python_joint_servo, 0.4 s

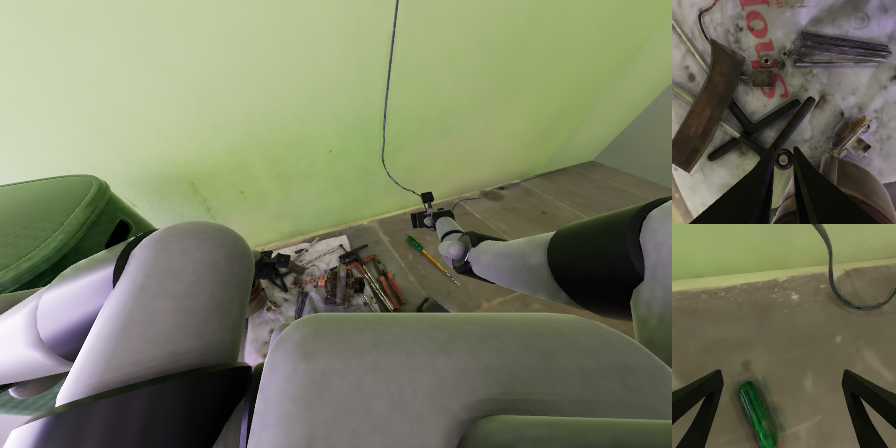R joints -28 0 24 -41 -27 18 -14, 688 -339 154, 73 -13 -67, 3 -98 22, 89. L joints -8 71 -32 -106 -11 6 -50, 415 291 122, 8 -29 -96, -100 2 -9, 14. Torso joints 14. Base. Camera 61 61 750, 70 0 -71, 0 -100 0
right.servo_j([-0.497, -0.007, 0.421, -0.715, -0.465, 0.308, -0.248])
right.gripper.move(0.089)
left.servo_j([-0.138, 1.238, -0.567, -1.853, -0.197, 0.099, -0.881])
left.gripper.move(0.014)
torso.move(0.014)
base.move(0.000, 0.000, 0.000)

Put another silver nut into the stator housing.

left.servo_j([-0.137, 1.379, -0.573, -1.905, -0.179, 0.109, -0.826])
left.gripper.move(0.008)
